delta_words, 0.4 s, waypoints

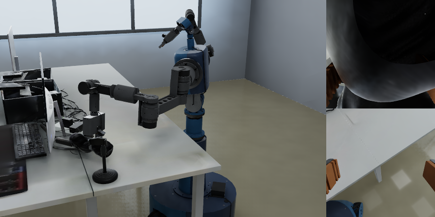R -11 438 2534, -69 70 15, 24 3 97, 68. L -334 743 1517, -5 99 -13, -35 -14 -93, 54. Base. Head 24 41. Camera 818, 0 34 94, 100 0 0

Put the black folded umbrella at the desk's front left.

R right 0 tipaway 0 L right 40 up 44 away 17 tipaway 0 close 41 E499500
